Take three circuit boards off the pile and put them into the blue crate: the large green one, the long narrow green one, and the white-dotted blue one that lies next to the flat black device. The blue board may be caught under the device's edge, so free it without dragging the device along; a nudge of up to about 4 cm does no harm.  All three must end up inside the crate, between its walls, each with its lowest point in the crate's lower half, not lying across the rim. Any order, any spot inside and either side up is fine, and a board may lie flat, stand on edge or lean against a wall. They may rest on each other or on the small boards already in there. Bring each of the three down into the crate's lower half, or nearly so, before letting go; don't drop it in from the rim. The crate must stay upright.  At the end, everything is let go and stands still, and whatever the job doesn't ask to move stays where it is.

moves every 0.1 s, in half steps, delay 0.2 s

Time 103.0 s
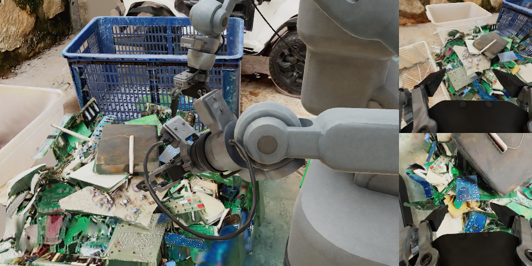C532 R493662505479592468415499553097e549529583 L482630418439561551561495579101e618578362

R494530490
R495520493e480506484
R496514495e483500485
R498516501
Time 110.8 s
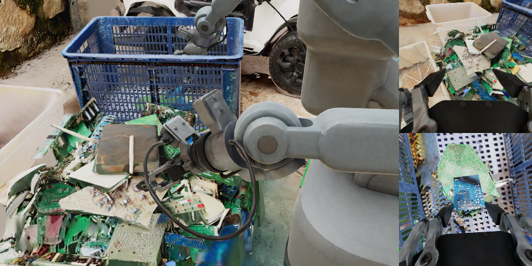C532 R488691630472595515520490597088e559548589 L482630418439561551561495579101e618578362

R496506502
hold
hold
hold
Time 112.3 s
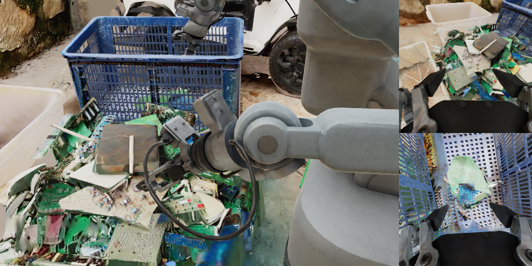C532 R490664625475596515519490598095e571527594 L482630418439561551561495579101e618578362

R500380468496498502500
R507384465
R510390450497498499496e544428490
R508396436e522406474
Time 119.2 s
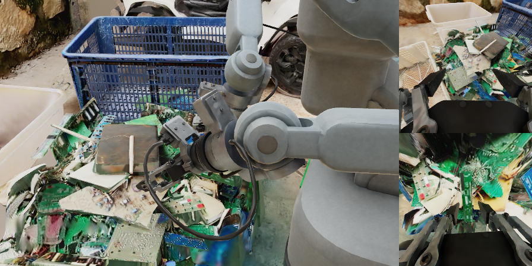C532 R509681486474596502500498600047e534563563 L482630418439561551561495579101e618578362

R498514496e514526503
R501514497e518528506
R501508497499500498460
R501502497500498500460
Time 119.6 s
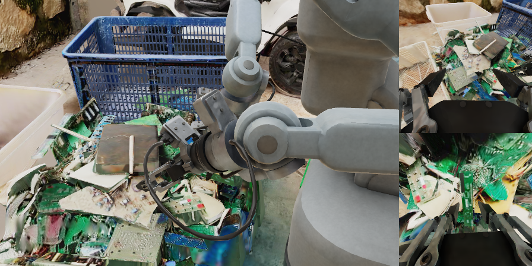C532 R508684486474596501500499600047e535566563 L482630418439561551561495579101e618578362

R499500498500500500466
R501500497500500500475
R499500498500500500475
R501500497500500500475
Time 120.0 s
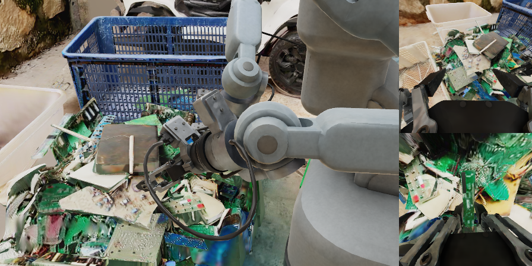C532 R508685486474597501499498600026e536566564 L482630418439561551561495579101e618578362

R500472500
R500444500
R493424505e516476532
R495418513e522474538
R497450508
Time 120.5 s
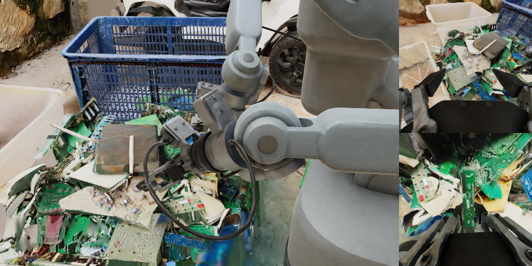C532 R508676487474597502499498600026e537564566 L482630418439561551561495579101e618578362

R495480498
hold
hold
hold
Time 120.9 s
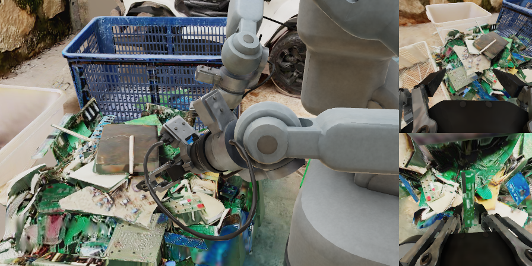C532 R507670488474597502500498600026e540559571 L482630418439561551561495579101e618578362

R496478521503496503490
R491458547507490506490
R485440573512486508490
R486430586515484509490
R483424589515482511490
R486424590515482511490e563434558
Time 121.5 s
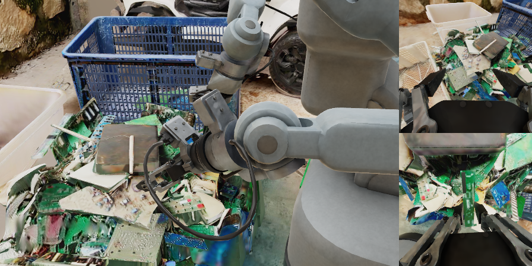C532 R505659501469595506491491599026e545550578 L482630418439561551561495579101e618578362

R487424588514482512490e576440557
R486424586514484512490
R486424586513484510490
R487426588513484510490
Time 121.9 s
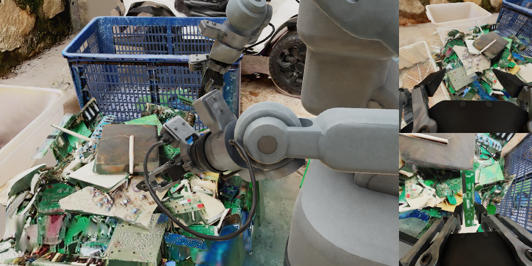C532 R501643519460591512479478595026e559537589 L482630418439561551561495579101e618578362

R487432588513486510490
R490438584511486506490
R492448575510490504490
R491456567509492505490e570456508
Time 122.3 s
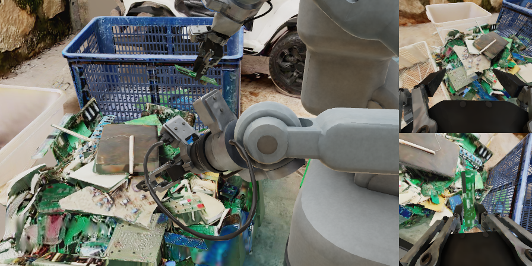C532 R498629536454587514468469590026e577526596 L482630418439561551561495579101e618578362

R494464559505492502490e564458502
R494466570506494500490
R493468572504494500490
R494468574506496500490
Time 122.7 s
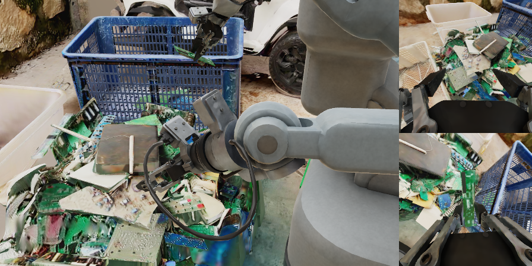C532 R497621548451586515463464586026e592517597 L482630418439561551561495579101e618578362

R496472578506498498490e539438484
R495476576506496498490
R496480580503498497490
R500484578501498493490e528464484
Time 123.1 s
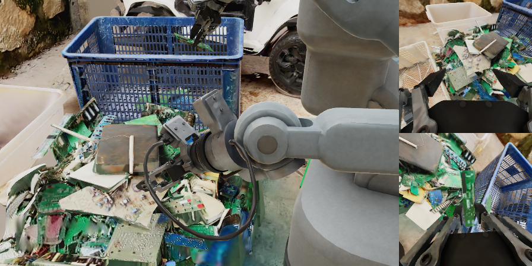C532 R496616562452586515458462583026e600507595 L482630418439561551561495579101e618578362

R500488582501500493490e513458484
R500492582501500491490
R504500583499502487490
R502504582499504487490
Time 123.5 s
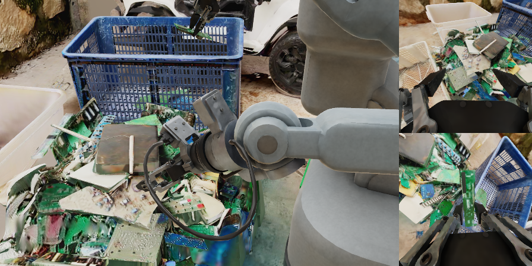C532 R497614576457589513454466582026e603500592 L482630418439561551561495579101e618578362

R503510579496504486490e460454478
R506516578496504484490e444448474
R510524582499504481490
R510534576497504482490
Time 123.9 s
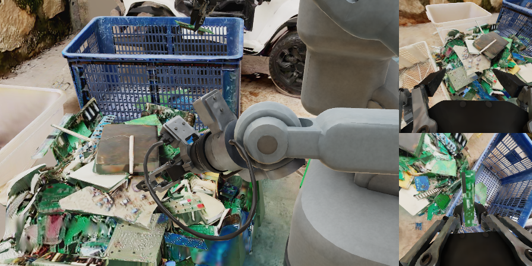C532 R497616590466594510452473583026e598494589 L482630418439561551561495579101e618578362

R509542568496504484490
R508548566496504486490e425498486
R509554557498502486490e420502486
R512558556500502485490
